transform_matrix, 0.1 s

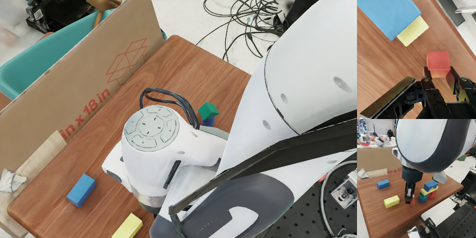R 474 153 46, 0 0 -100, -80 60 0, 28. Camera 291 331 836, 32 -40 -86, -78 -62 0
matrix: -0.602 -0.798 -0.001 0.474 -0.798 0.602 0.000 0.153 0.000 0.001 -1.000 0.046; gripper: 0.028

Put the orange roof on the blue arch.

matrix: -0.493 -0.870 -0.019 0.458 -0.870 0.493 -0.005 0.131 0.014 0.014 -1.000 0.139; gripper: 0.000
